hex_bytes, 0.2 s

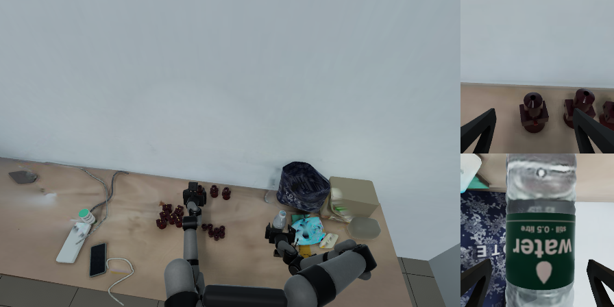R 252 1122 537, 9 42 90, -100 0 10, 89. L -161 1097 724, 8 35 93, 100 0 -9, 71. Camera 1240, 1 74 67, 100 -1 0

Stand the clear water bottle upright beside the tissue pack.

83480E73E7F680C7FA01380080080080080080032A
